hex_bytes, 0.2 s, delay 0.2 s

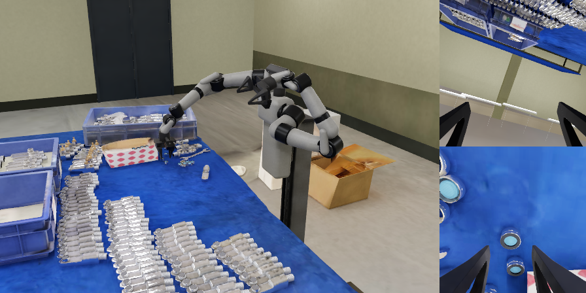R -277 746 1896, 0 100 0, -92 0 -40, 42. L 101 359 1574, -87 37 -33, 45 33 -83, 89. Camera 787, 0 34 94, 100 0 0

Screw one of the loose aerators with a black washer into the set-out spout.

8008008008008008008847F081E86186C8A177701C
